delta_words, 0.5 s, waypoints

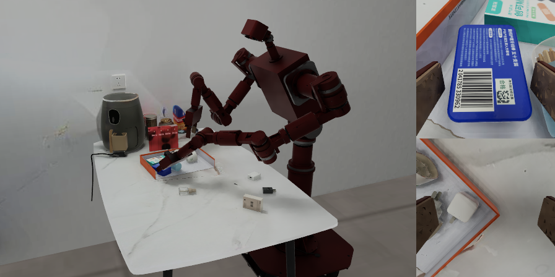R -91 721 2058, -15 99 5, 32 0 95, 74. L -210 801 1797, -58 64 50, 64 -1 77, 65. Camera 841, 0 34 94, 100 0 0

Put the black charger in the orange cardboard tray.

R right 0 L left 2 up 30 near 2 tipaway 0 close 2
